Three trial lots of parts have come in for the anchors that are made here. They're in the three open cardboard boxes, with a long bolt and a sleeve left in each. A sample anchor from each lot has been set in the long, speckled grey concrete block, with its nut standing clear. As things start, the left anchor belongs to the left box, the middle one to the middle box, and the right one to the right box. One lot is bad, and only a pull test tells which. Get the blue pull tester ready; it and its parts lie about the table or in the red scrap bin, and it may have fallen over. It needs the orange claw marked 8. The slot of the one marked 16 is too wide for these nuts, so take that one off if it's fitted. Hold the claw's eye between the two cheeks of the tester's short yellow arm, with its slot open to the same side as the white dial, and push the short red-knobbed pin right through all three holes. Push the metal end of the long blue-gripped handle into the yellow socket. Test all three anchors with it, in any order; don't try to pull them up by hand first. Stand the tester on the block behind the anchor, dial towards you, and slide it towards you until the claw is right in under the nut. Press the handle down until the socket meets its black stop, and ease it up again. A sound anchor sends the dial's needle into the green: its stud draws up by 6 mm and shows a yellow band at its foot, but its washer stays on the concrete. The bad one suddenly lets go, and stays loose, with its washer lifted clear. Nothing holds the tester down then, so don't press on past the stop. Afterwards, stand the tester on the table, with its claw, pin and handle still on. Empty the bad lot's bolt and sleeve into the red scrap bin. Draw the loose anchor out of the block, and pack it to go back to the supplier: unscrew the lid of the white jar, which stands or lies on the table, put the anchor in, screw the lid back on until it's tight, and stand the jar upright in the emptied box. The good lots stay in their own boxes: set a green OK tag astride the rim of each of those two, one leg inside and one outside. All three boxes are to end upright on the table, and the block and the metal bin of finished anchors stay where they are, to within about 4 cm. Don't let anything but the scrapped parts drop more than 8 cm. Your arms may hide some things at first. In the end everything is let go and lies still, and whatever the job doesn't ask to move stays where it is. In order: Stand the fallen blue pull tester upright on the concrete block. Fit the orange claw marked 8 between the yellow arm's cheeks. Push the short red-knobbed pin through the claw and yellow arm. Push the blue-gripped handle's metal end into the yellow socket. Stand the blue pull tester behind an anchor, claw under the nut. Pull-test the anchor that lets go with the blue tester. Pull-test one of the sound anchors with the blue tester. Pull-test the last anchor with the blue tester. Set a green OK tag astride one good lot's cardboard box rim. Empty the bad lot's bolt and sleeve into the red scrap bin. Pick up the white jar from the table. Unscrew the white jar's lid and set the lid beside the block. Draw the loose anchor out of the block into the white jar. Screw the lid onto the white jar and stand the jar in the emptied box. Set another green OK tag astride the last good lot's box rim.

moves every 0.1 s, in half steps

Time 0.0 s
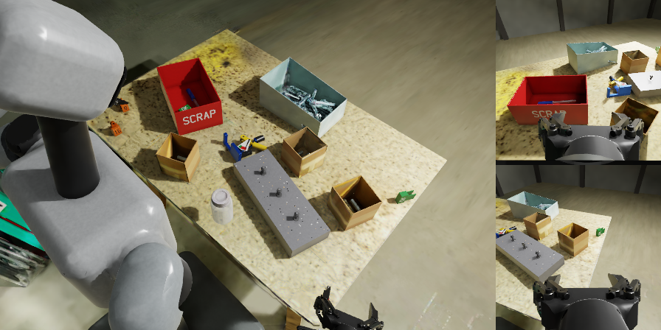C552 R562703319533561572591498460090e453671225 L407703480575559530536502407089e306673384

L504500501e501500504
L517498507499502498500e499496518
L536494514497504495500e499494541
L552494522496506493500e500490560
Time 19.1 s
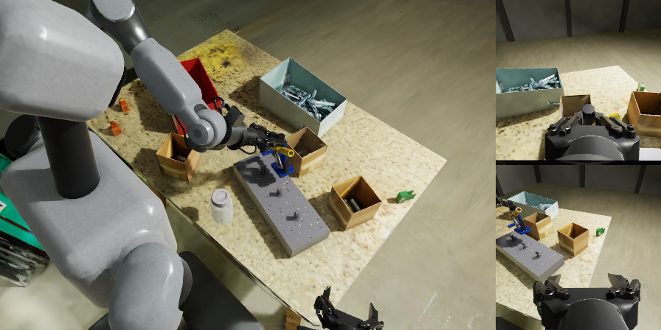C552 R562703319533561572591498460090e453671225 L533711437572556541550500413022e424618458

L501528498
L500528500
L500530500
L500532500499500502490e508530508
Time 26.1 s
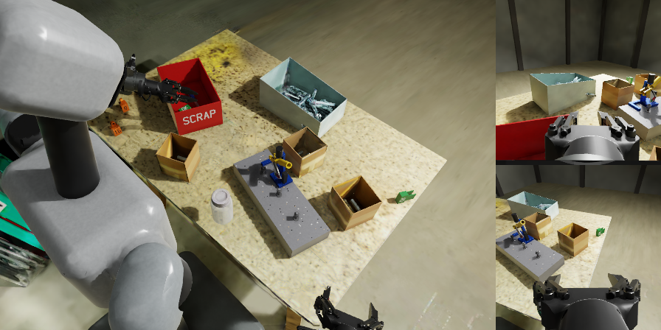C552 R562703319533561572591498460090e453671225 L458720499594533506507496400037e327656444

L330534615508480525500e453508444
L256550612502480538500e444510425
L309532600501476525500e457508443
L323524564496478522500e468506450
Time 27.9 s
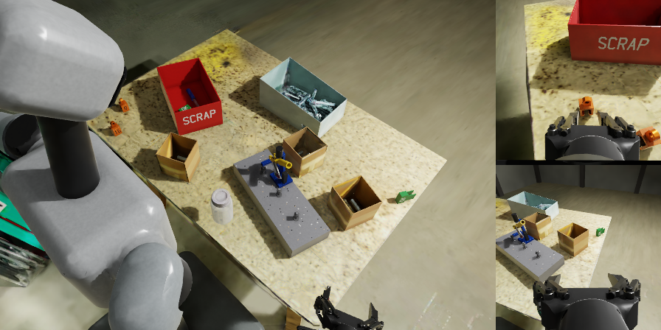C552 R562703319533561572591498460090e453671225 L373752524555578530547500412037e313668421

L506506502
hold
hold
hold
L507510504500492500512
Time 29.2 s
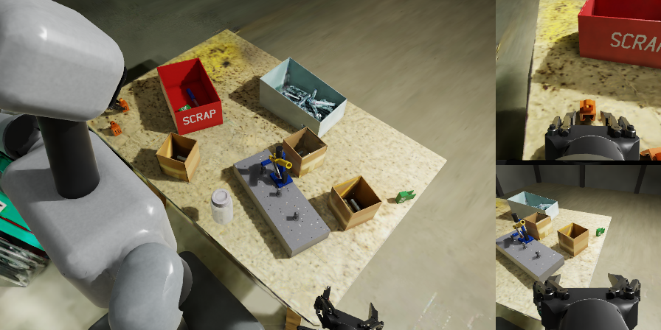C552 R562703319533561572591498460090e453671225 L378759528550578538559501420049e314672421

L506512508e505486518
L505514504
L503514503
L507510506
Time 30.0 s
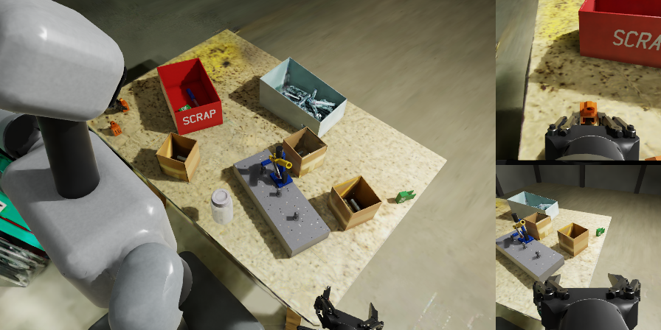C552 R562703319533561572591498460090e453671225 L380762529550578538560500420030e315670425

L499500502500500500471
L500498500500500500471
L500500500500500500471
L500488500
L500476500
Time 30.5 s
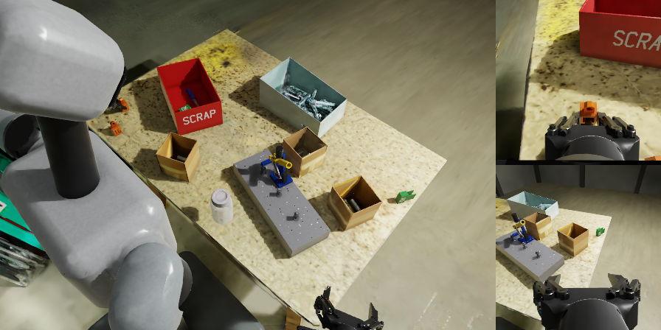C552 R562703319533561572591498460090e453671225 L380761529550578538560501420030e315670425

L502468501
L502476501
L502490501
hold
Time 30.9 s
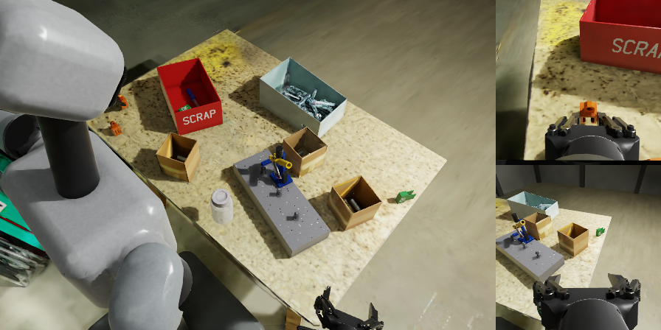C552 R562703319533561572591498460090e453671225 L380757529550578538560501420030e314669424

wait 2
L538464514512506493490e499494502
L622384537540520482490e501478511
L695316538558532470490e503466519
L677336511545530473490e507472521
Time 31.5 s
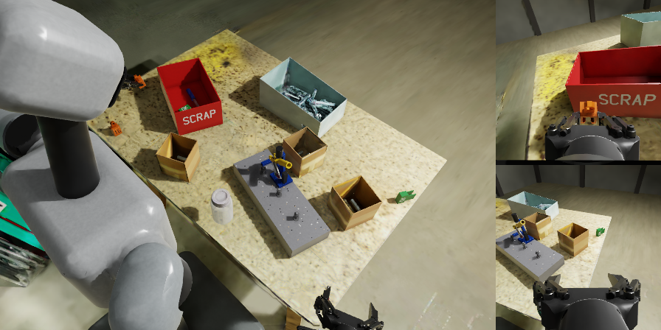C552 R562703319533561572591498460090e453671225 L405732536566557549549517414030e315666425

L581428493518514488490e504488509
L514488495
hold
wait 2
L510496501e503498505
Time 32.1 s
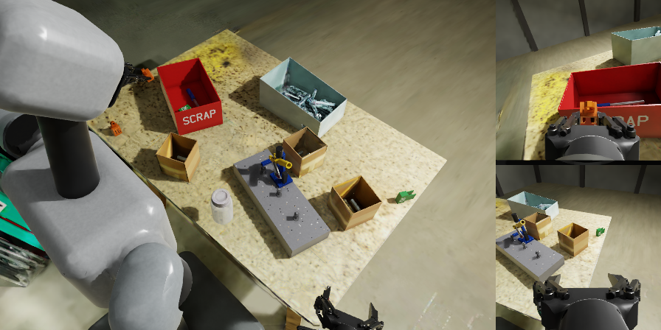C552 R562703319533561572591498460090e453671225 L411727535569553549547519414030e315664427

L542486499502504494490e510494517
L589472491501510490490e521490537
L631460482501514488490e531484554
L664450468500516484490e544476568
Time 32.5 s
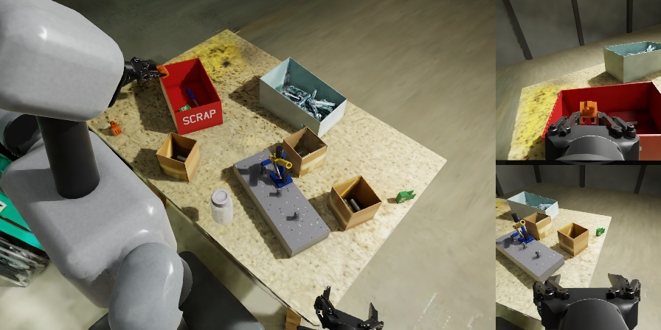C552 R562703319533561572591498460090e453671225 L431721533576547545543516411030e320662435

L688446449497518481490e556470577
L701446430495520482490e569464583
L707448409492522483490e582456587
L707458386488520484490e595452584
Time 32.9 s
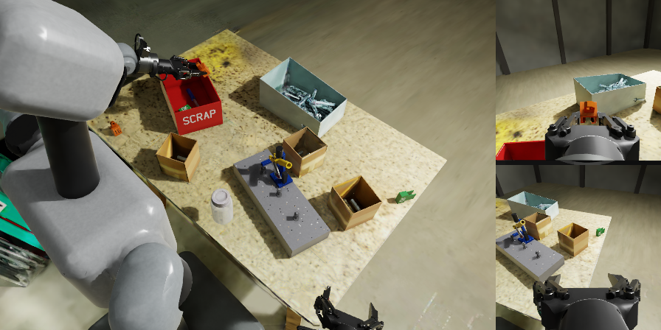C552 R562703319533561572591498460090e453671225 L473709519587537533533505406030e336654452

L692470372484518489490e607442579
L676486355483518495490e618436569
L653504347483514502490e625432557
L626526341481510509490e631430544
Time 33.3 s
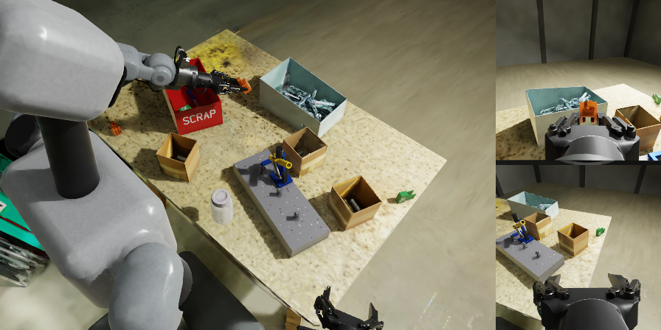C552 R562703319533561572591498460090e453671225 L508708490590538520525492403030e361640465

L597544342481506516490e635430530
L565560352485504523490e635430514
L537574365490502528490e632432501
L511578385494498529490e625438488
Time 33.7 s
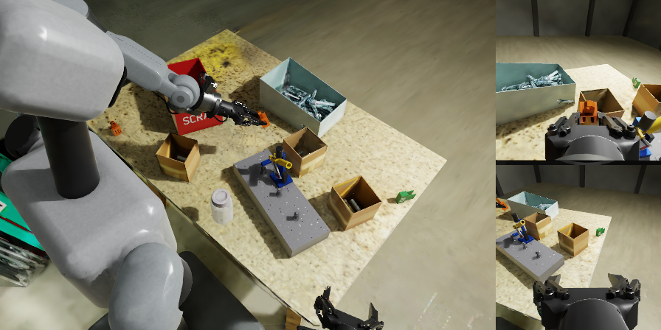C552 R562703319533561572591498460090e453671225 L520721462582555515527486405030e388627468

L485580403498494531490e616444478
L467578425502494532490e605450471
L458570441504494530490e594456467
L455558461507492527490e577464467
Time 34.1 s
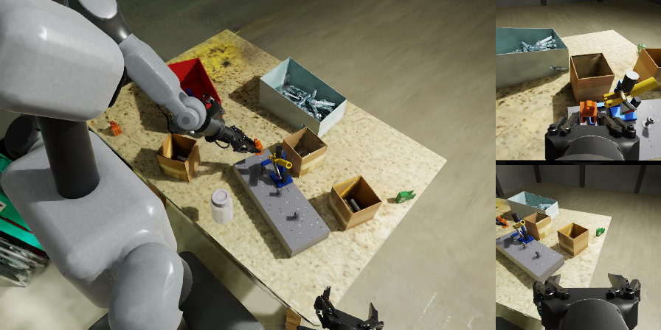C552 R562703319533561572591498460090e453671225 L513736448567571520535493407030e409617463

L455544473506494522490e562472469
L465530484506496516490e544478477
L479516494506498510490e525488486
L492506498e510496494
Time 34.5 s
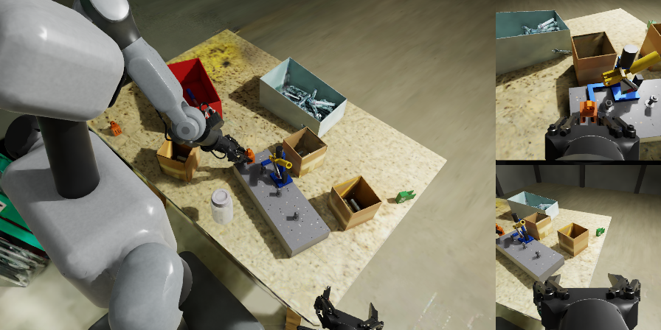C552 R562703319533561572591498460090e453671225 L507742444559577524538500407030e417614459

hold
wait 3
L500512500
L500522500
L499528502501500498490
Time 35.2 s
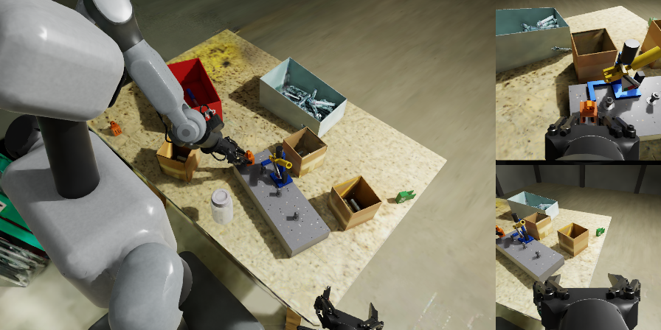C552 R562703319533561572591498460090e453671225 L507745444559577525538501407030e419615459

L499520502
L498520501
L502518501
L500516500
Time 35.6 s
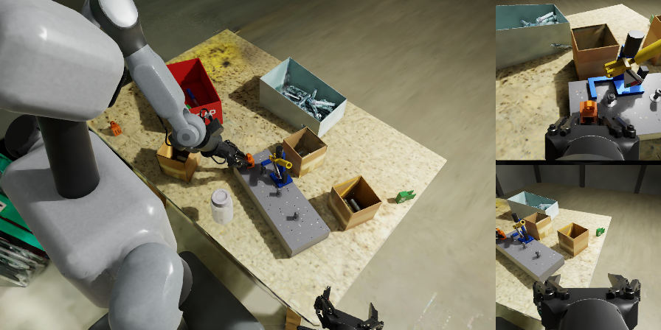C552 R562703319533561572591498460090e453671225 L507748444559577525538500408030e421618460

L500508500500500500521
L502502501500500500521
L502500501500500500517
L500502500500500500505
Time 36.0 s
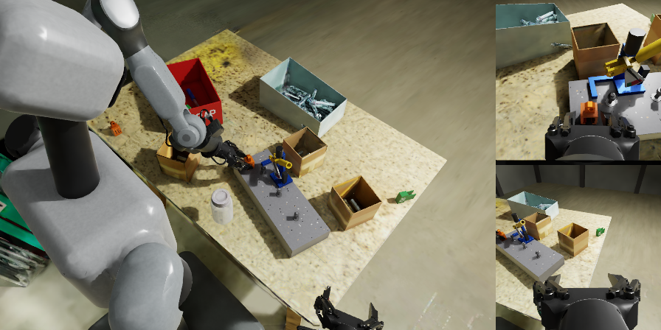C552 R562703319533561572591498460090e453671225 L507749445559577525538501408049e421618460

hold
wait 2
L493492496
L485482494
L483480493
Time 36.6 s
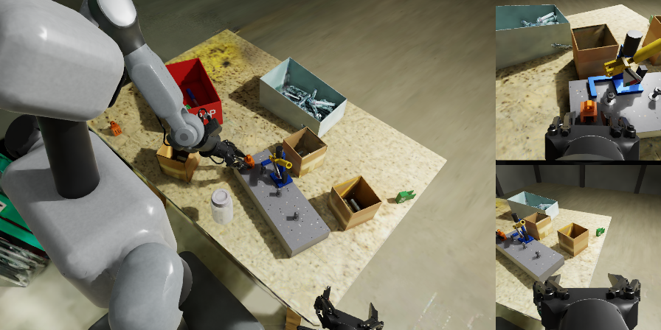C552 R562703319533561572591498460090e453671225 L506747444559577525538501408049e419617460

L483480493
L481480493
L479478492
L485486494
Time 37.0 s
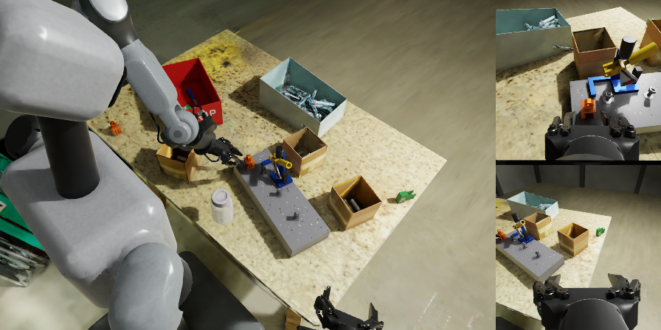C552 R562703319533561572591498460090e453671225 L503743443560576525538500407049e416613459

L493494496
L496500499
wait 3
L495500503501516498500
L495500505501532496500
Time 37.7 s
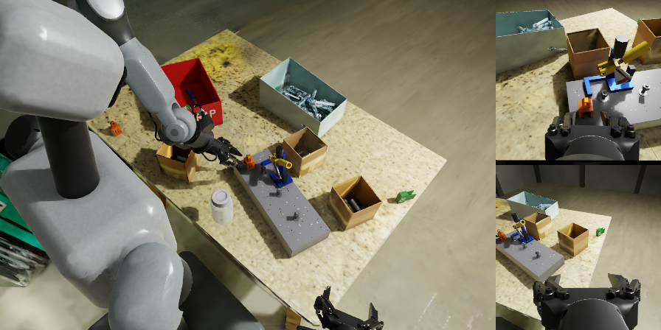C552 R562703319533561572591498460090e453671225 L502742442562576519529500404049e413612459

L492502514501536496500
L496502515501536496500
L495500517503534497500
L495500517503534497500
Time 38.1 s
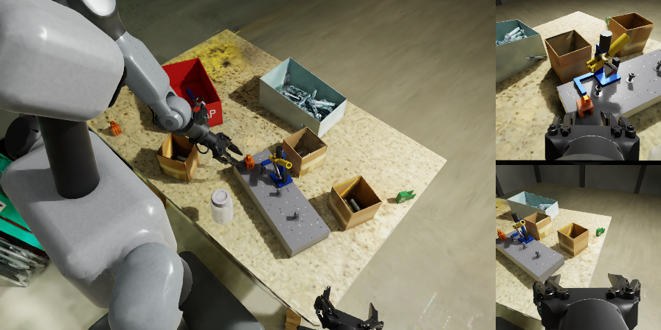C552 R562703319533561572591498460090e453671225 L501743442567574501501500400049e407611460

L497500518501536496500
L499500520501536496500
L502500521502534494500
L502500521500534494500
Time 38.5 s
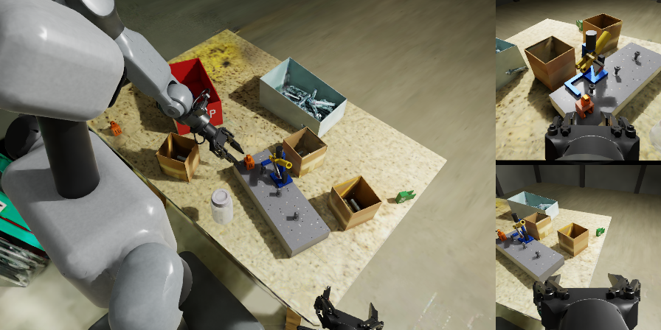C552 R562703319533561572591498460090e453671225 L500743444567572481474500404049e406612461

L501502519499536496500
L504502522501536496500
L505502520501536496500
L505502520499536496500
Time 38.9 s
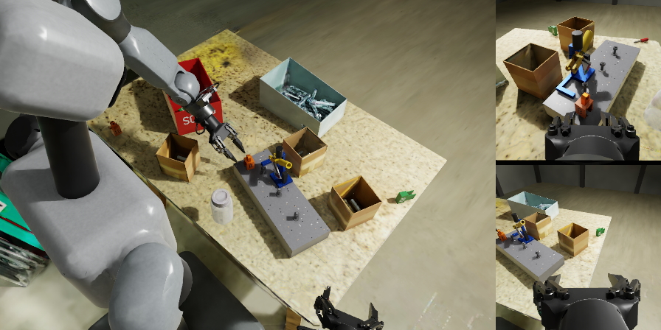C552 R562703319533561572591498460090e453671225 L499743446561569462448499415049e408616462

L508500517501520496500
L508502515501518496500
L505500504499528498500
L507502512501522498500
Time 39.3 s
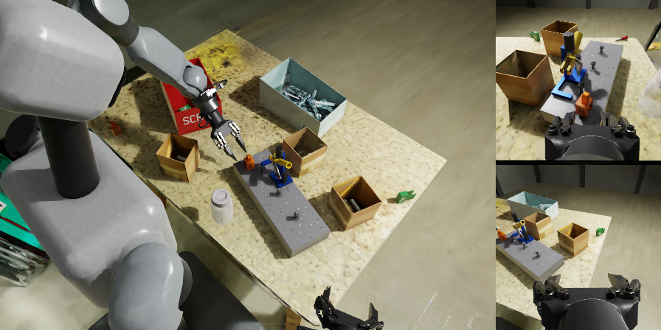C552 R562703319533561572591498460090e453671225 L500743448555568452435500424049e411620464

L509500513501522496500
L506500510499526498500
L509500513499524498500
L511502511499524498500
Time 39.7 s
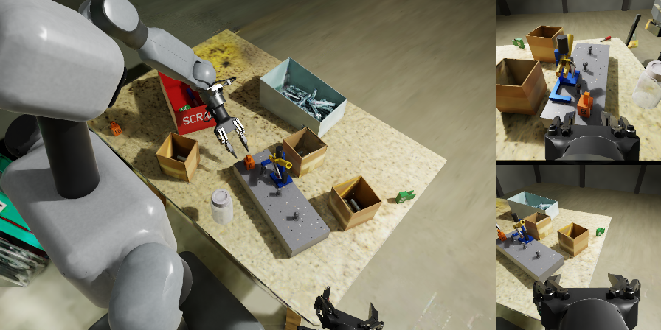C552 R562703319533561572591498460090e453671225 L500743449547566441422500437049e415626465

L509502511499526498500e511546511
L509502511501524496500e507546512
L513498512499522496500
L510500509499524498500
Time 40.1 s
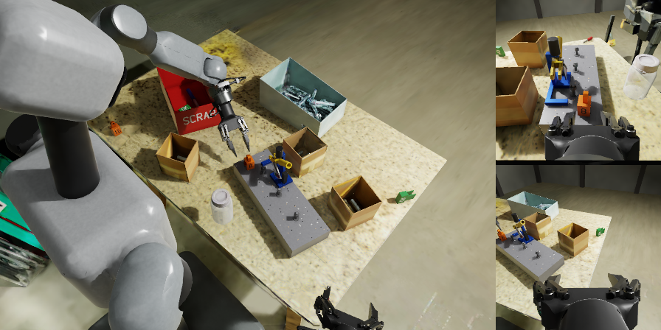C552 R562703319533561572591498460090e453671225 L501743450536565433412500453049e419634466

L514500510499524498500
L510500509499514498500e509536505
L509502506e495518505
hold
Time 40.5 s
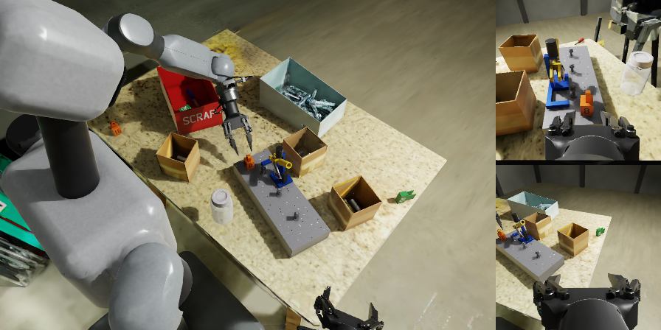C552 R562703319533561572591498460090e453671225 L502743451531564430408501461049e422640466

hold
hold
L506508491
L511516484500498500500
L512520478
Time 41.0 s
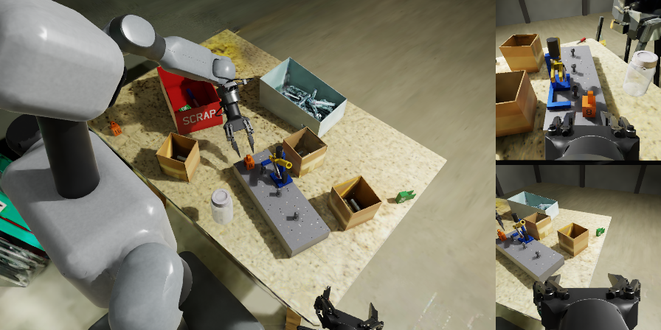C552 R562703319533561572591498460090e453671225 L504745449532564430409501459049e422641466

L505516483
L505516483e490518508
L505516483e485520508
L508512479
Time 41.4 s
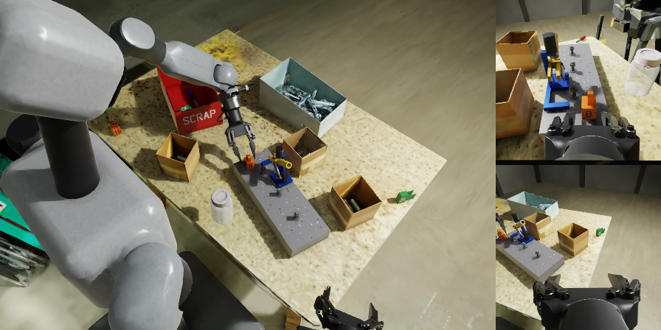C552 R562703319533561572591498460090e453671225 L505748446531564430409501460049e422643467

L507510483
L504512485
L504512485
L504512486e493514504
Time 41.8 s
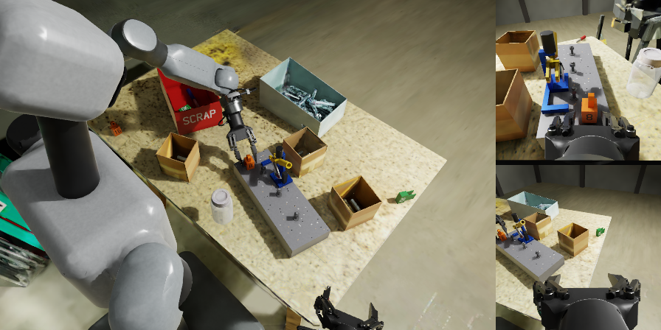C552 R562703319533561572591498460090e453671225 L506751444531564430408501460049e422645467

L503508490e488514507
L504500495500498500460
L501498498500498500460
L499498498500500500462
